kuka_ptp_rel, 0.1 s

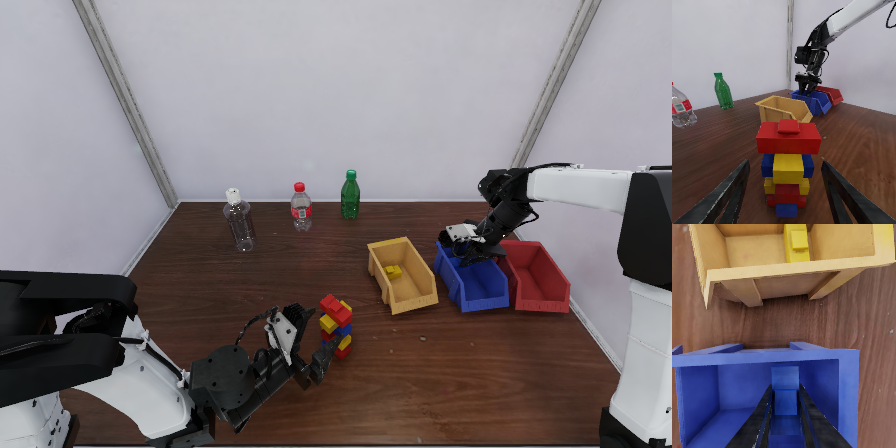R joints 5 119 92 -59 -21 -93, 404 -305 63, 4 36 -93, 99 14 10, 26. L joints -73 112 25 85 -28 -1, 195 28 111, 70 -71 -4, -71 -71 1, 71. Camera -80 6 575, 77 0 -63, 0 -100 0

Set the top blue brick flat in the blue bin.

R: PTP_REL {A1 -0.03, A2 0.18, A3 -0.14, A4 0.38, A5 0.00, A6 -0.03}
R: GRIP(23.2)
L: GRIP(72.1)
